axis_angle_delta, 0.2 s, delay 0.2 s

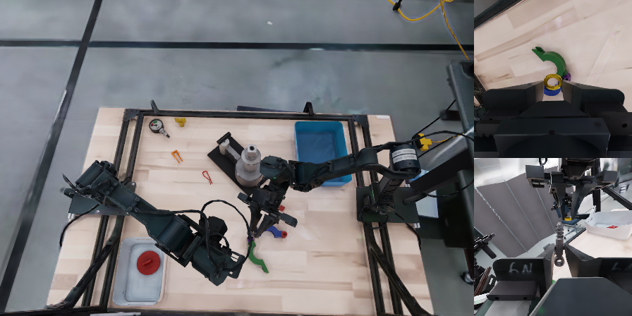R -141 -27 197, -87 46 -17, 49 79 -36, 15. L -213 61 211, -3 -40 -92, 38 84 -38, 21. Camera -297 23 1031, 42 1 -91, 3 -100 1

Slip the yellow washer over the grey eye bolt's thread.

right position: -1.6 1.5 -0.7; rotation: 0.41 0.91 -0.02 3.6; gripper: 0.0
left position: 0.0 0.0 0.0; rotation: 0.86 0.34 -0.37 0.1; gripper: 0.0
